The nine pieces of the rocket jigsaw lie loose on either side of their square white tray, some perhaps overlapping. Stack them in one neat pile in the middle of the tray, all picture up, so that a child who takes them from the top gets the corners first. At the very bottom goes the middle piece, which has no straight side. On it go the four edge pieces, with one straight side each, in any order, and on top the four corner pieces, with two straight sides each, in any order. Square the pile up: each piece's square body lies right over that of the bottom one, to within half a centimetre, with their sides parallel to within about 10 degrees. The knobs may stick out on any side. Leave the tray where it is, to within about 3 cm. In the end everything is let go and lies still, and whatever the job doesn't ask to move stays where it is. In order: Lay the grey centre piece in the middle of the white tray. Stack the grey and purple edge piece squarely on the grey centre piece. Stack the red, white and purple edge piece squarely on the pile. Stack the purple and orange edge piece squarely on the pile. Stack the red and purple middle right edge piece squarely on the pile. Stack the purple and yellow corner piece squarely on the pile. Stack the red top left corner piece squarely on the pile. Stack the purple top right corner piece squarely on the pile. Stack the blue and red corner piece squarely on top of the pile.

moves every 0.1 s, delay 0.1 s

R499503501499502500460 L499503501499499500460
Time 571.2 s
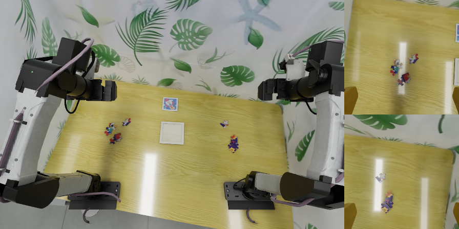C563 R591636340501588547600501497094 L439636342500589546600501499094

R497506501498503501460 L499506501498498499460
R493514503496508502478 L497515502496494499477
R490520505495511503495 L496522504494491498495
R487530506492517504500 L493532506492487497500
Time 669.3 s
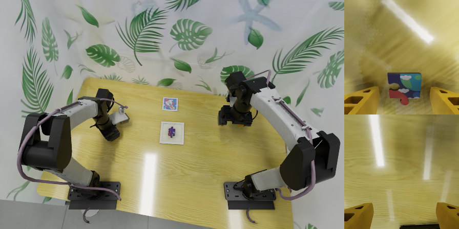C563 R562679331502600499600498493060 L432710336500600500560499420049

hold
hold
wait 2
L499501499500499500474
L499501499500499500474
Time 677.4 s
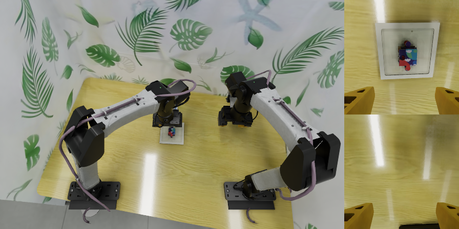C563 R563679330502600498600498493060 L492683333508599507600492495059

L420483494497503506500
L426489494496504506500
L433492493496505505500
L449498493497506504500
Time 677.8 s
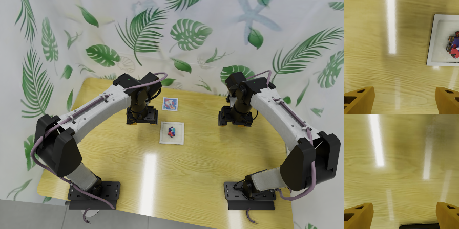C563 R563679330502600498600498493060 L472679333502600503600498498059

L462503493497506503500
L476503492498505502500
L483501492498504501500
L488499491
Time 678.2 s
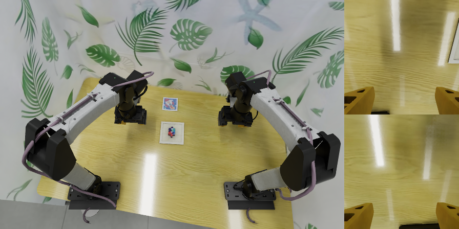C563 R563679330502600498600498493060 L462679333501600500600499495059

L489498492
L490498492
L490498492
L492498494
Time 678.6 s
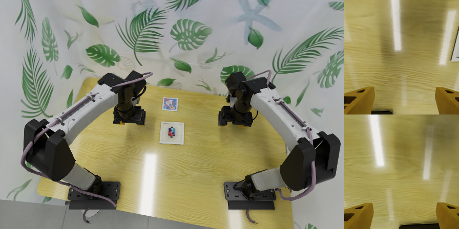C563 R563679330502600498600498493060 L461679332500600500600500493059

L495500497
L497501498
L499501499
hold
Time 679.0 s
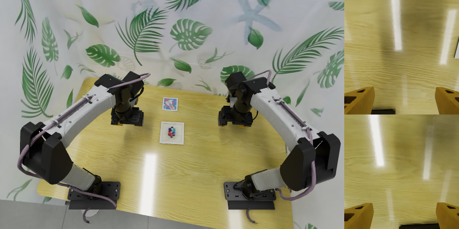C563 R563679330502600498600498493060 L460679331500600500600500492059

hold
hold
hold
hold
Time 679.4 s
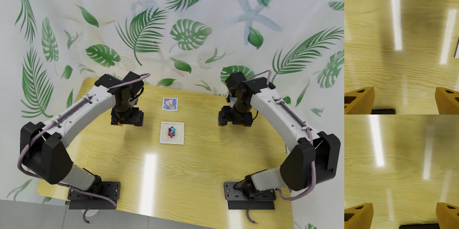C563 R563679330502600498600498493060 L460679331500600500600500492059

hold
hold
hold
hold
